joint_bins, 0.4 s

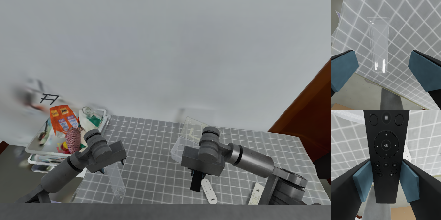R joints 134 -97 21 79 42 -103 -90, 321 -144 161, -7 -1 -100, -29 -96 3, 37. L joints -101 -94 140 -98 -2 108 -79, 364 244 133, 6 4 -100, 48 -88 0, 82. Torso joints 128. Base. Camera 73 -2 851, 66 0 -75, 1 -100 0

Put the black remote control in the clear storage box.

143 118 118 77 142 158 210 81 128 128 128 128 128 128 128 253 128 128 128 128
